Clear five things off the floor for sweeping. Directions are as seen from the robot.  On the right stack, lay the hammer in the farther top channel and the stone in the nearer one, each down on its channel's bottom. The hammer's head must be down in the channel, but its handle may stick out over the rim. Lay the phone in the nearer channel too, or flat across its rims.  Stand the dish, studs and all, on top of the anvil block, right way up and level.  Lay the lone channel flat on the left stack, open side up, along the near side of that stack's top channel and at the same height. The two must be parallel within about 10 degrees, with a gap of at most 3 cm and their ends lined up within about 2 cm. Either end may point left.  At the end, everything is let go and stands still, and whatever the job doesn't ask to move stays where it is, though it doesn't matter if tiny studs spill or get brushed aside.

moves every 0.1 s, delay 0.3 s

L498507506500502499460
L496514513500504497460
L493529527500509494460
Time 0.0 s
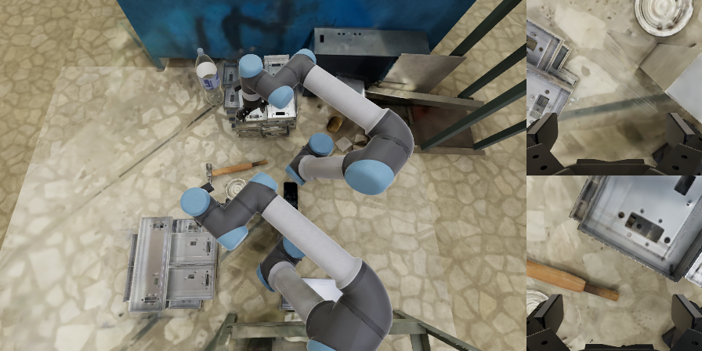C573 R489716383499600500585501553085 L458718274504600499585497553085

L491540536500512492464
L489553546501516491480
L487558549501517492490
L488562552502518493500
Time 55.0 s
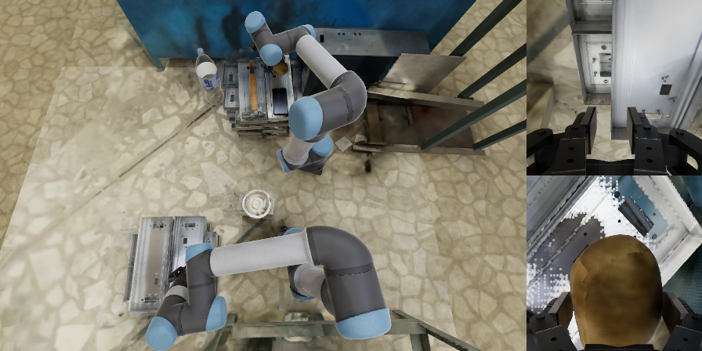C573 R520727460537591516562463569070 L435726230499587550400500498026

R500508501500500499515
R500504500500500499515
R500500500500500500515
R500500500500500500510
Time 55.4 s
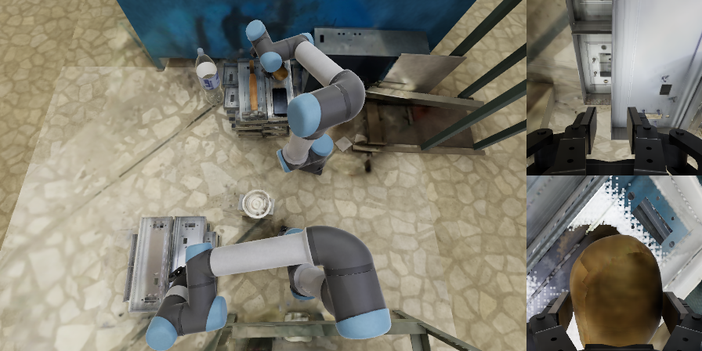C573 R521734460537591516562463569070 L435726230499587550400500498026

hold
hold
hold
hold
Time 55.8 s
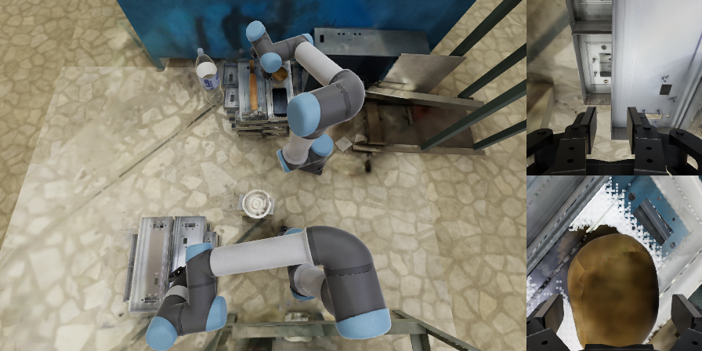C573 R521734460538591516562462569085 L435726230499587550400500498026

R498492498
R496484498
R493468497
R491459497
R492448497
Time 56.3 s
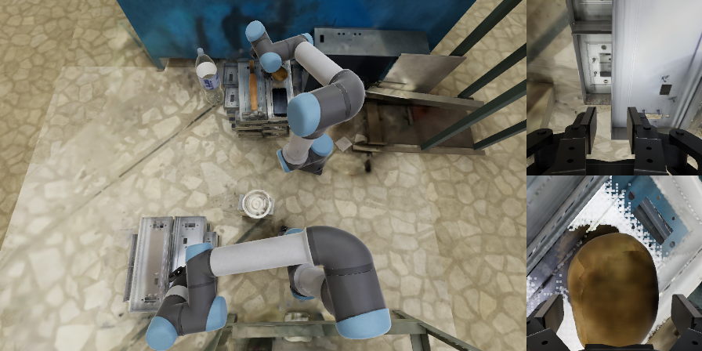C573 R520733460538591516562462569085 L435726230499587550400500498026

R495444498
R498453499
R499465499
R500484499
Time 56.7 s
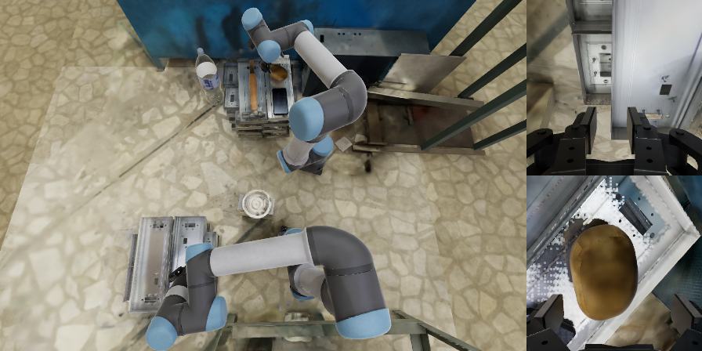C573 R518716459538591515562462569085 L435726230499587550400500498026

R500492499
hold
hold
hold
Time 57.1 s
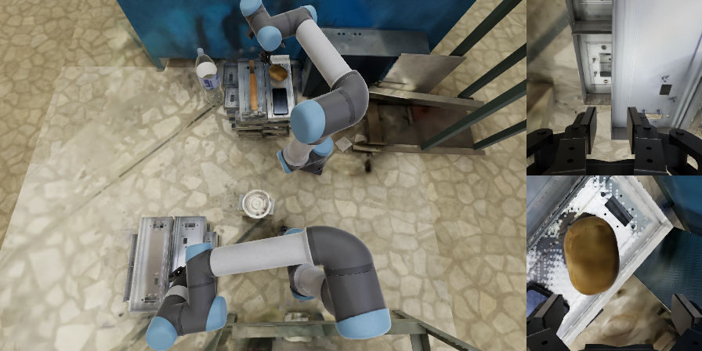C573 R518707459538591516562462569085 L435726230499587550400500498026

hold
hold
hold
hold
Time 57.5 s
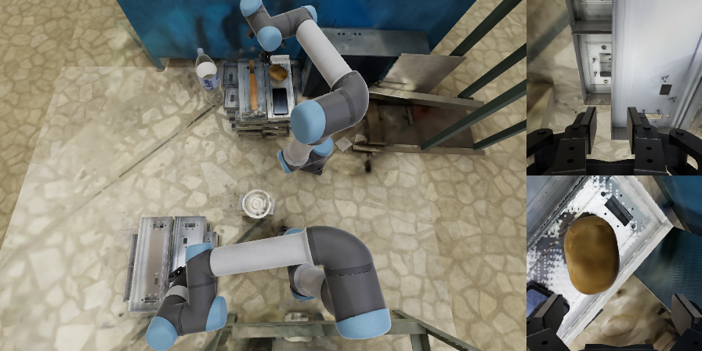C573 R518707459538591516562462569085 L435726230499587550400500498026

hold
hold
hold
hold
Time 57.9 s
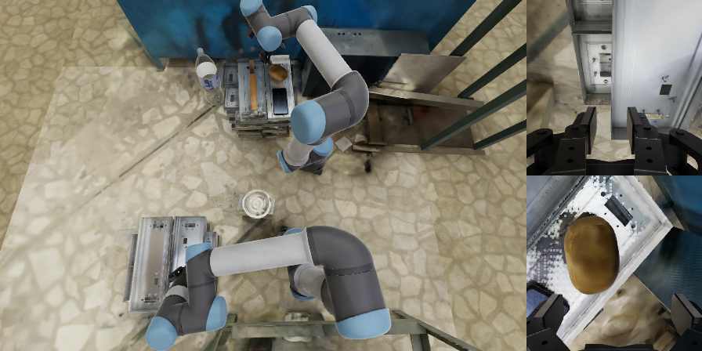C573 R518707459538591516562462569085 L435726230499587550400500498026

hold
hold
hold
hold
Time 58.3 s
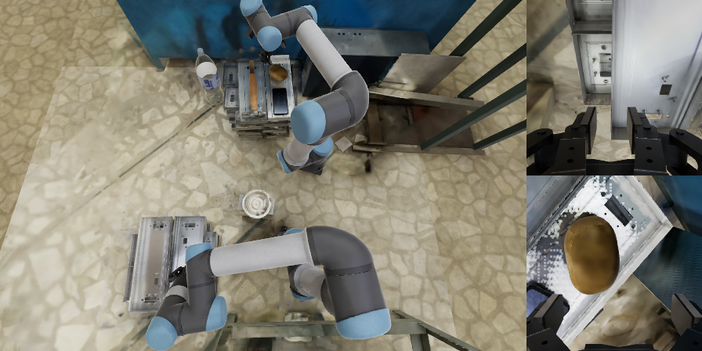C573 R518707459538591516562462569085 L435726230499587550400500498026

done
